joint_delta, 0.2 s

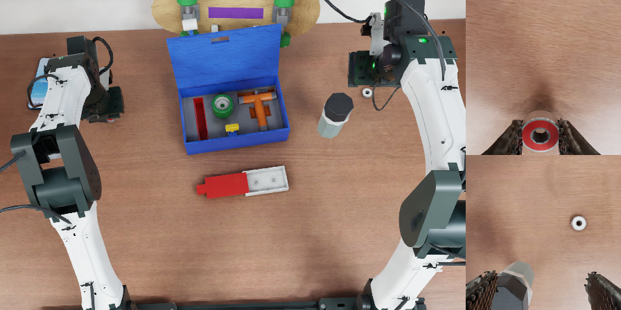R joints -3 112 103 -54 -1 0, 479 -272 182, 45 -2 -89, -5 -100 -1, 61. L joints 8 137 112 -59 0 -1, 482 324 27, 11 2 -99, 15 -99 0, 25. Camera 23 20 891, 37 0 -93, -3 -100 -1

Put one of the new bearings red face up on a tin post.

R467573530512502501497 L470352369552497505475
